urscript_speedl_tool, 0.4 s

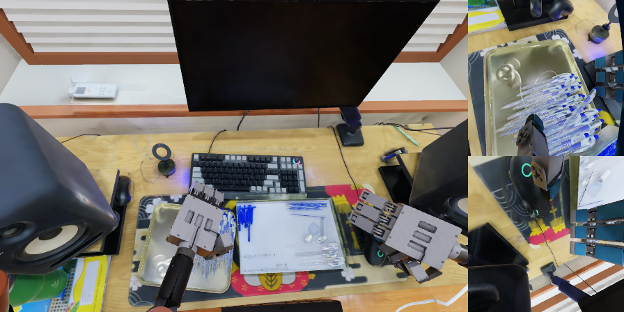R 416 637 136, 21 88 42, 53 26 -81, 41, tips -99 -61 139, -103 -116 138, -76 -132 134, -50 -148 131. L -59 683 123, -33 92 -19, -26 10 96, 136, tips -104 38 147, -152 197 132, -122 214 131, -91 228 130. Camera 722, 4 87 49, 100 -5 0

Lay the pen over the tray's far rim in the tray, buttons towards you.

speedl(in_tool([0.000, 0.000, 0.000, 0.00, 0.00, 0.00]), a=5) # right
rq_move(178) # right
set_thumb([0.000, 0.000, 0.000]) # right
set_index([0.000, 0.000, 0.000]) # right
set_middle([0.000, 0.000, 0.000]) # right
set_ring([0.000, 0.000, 0.000]) # right
speedl(in_tool([-0.007, -0.002, 0.001, 0.01, -0.08, -0.06]), a=5) # left
rq_move(15) # left
set_thumb([0.000, 0.000, 0.000]) # left
set_index([0.000, 0.000, 0.000]) # left
set_middle([0.000, 0.000, 0.000]) # left
set_ring([0.000, 0.000, 0.000]) # left
